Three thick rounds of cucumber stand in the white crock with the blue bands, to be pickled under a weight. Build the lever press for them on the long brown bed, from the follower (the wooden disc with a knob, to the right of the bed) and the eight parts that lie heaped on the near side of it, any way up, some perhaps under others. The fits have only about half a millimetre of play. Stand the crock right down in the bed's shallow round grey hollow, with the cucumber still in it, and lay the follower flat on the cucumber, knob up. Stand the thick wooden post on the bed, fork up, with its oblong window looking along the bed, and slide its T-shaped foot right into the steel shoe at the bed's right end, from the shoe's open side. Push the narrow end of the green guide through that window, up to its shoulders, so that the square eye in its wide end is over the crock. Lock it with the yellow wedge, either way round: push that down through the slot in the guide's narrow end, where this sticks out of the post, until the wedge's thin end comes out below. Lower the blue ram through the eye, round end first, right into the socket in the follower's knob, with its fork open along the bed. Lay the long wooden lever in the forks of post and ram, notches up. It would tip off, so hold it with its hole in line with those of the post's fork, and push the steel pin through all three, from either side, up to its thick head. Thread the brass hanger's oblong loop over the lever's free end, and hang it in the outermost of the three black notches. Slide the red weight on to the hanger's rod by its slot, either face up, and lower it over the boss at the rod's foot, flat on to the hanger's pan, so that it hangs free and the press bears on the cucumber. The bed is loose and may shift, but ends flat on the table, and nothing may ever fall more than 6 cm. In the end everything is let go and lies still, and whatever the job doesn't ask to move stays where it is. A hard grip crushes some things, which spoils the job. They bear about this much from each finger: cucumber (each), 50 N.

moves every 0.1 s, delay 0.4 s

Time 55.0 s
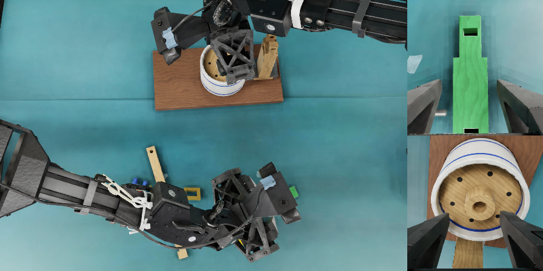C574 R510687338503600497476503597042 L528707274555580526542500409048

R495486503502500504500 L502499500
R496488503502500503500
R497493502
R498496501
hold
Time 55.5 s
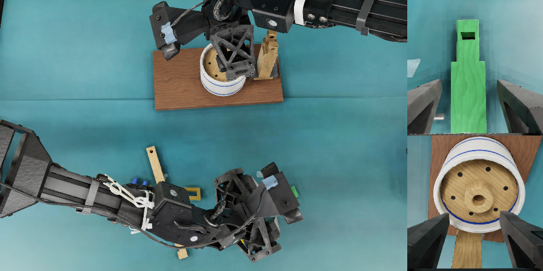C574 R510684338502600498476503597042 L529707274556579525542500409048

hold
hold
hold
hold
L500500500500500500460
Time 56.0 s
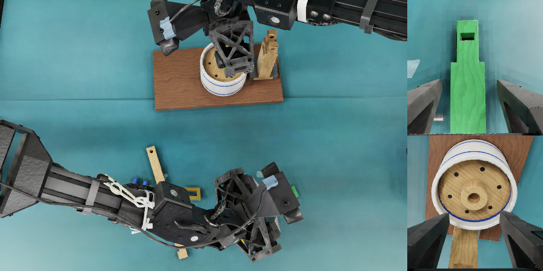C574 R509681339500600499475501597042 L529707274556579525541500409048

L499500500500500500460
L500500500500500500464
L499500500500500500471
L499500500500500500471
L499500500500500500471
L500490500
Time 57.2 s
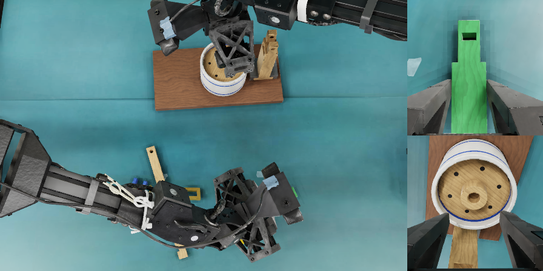C574 R509681339500600499475501597042 L528707274555580525541501409029

L503486498
L504486498
L504486498
L503489498
L502494499
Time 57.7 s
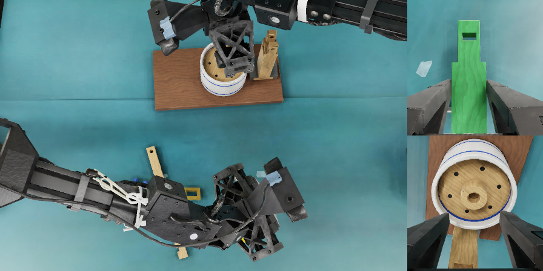C574 R509681339500600499475501597042 L528700275554580526542502409029

L501497499
hold
hold
hold
R508495494503491502500
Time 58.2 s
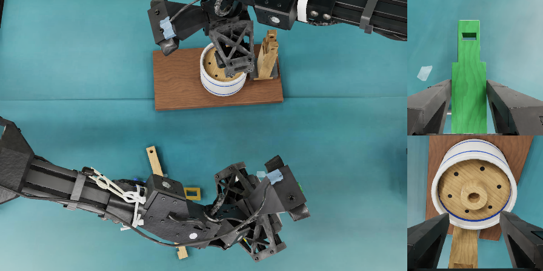C574 R509681339500600499475501597042 L529697274555579526542500409029

R515490489506482504500
R523484485511471506500
R527481484514466507500
R529482485516464508500
R531486486517464507500
R531490486518464506500
R530493486519464505500
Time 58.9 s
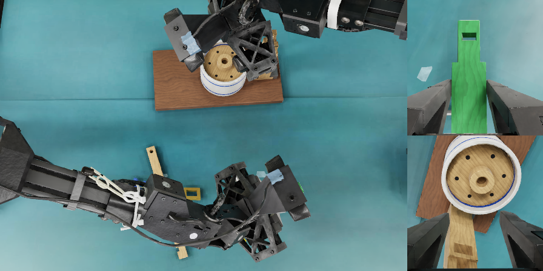C574 R514675336492599508453489587042 L529696274555579526542500409029

R529495487521465504500
R528496488522466504500
R528497489523467503500
R527500489524468502500
R526506488524470501500
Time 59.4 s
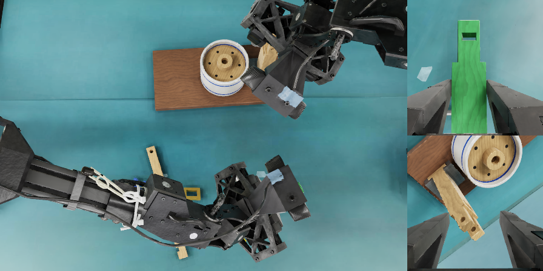C574 R526664331469591526418460541042 L529696274555579526542500409029

R525511487523472500500
R518515490516480498500 L492495514499503503490
R513517493510488497500 L483491529499505507490
R506518495504494496500 L476485550498507509490
R503517497501497495500 L472483565497507509490
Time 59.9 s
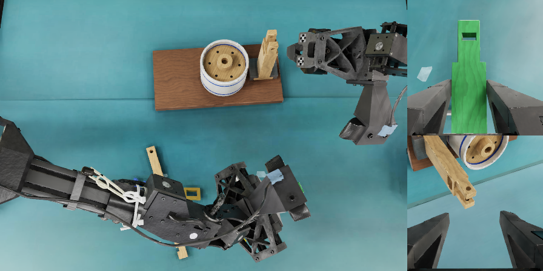C574 R537658326445575537417449479042 L529696274555579526542500409029

R501518498500498495500 L470483571495507507490
R501518498499498495500 L469485570494507505490
R501517498499499495500 L469490567494507502490
R501517499498499495500 L469493566495507500490
R501514499499499495500 L470496565496506497490
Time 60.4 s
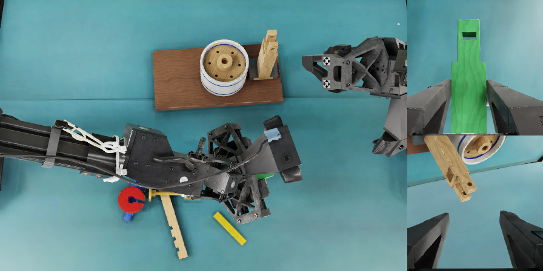C574 R541657324438568539422452460042 L522688290551584518528503404029

R501509499 L470499565496505496490
R501505500 L476505558497504495490
R500503499 L481508552498502495490
L492506534498500496490
L502504519498499498490
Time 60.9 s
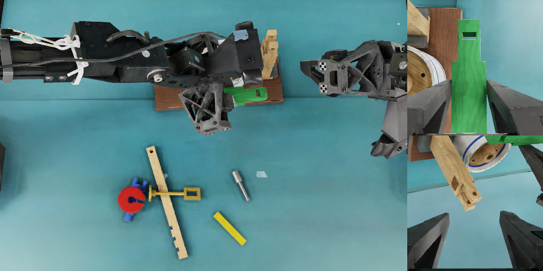C574 R541660324440571537421454459042 L512680317553584508512501401029

L509506506
L512510500
L509514499498499502490
L506514497497499502490
L504515497497500502490
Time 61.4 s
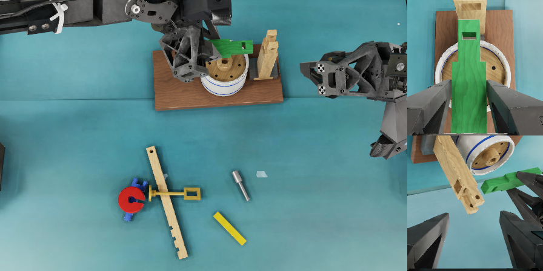C574 R541662324441572537420455459042 L507677338561579505507502400029

L502514497497500502490
L501515498498499502490
L500515498498499502490
L501514498498500502490
L500511497498500502490
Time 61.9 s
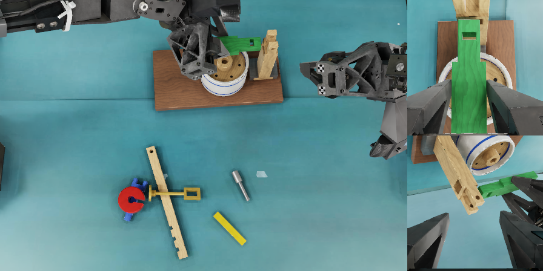C574 R541662324441572537420455459042 L509676339562578505507501400029

L499507499
L500504499
L500502499
hold
hold
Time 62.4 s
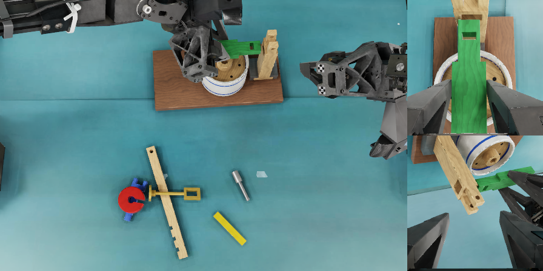C574 R541662324441572537420456459042 L510679338561579505507500400029

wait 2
L502500500
L504500499
L504498500
L503498500
L502498501
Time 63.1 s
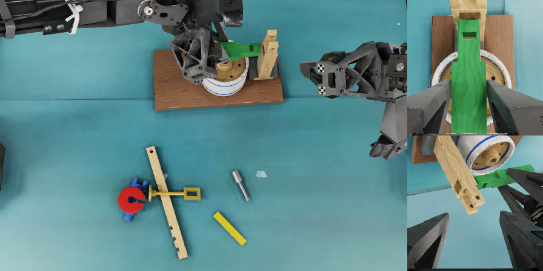C574 R541662324441572537420456459042 L510680338560580504507500400029

L502498501
L502498501
L502498501
L502499500
L502500501
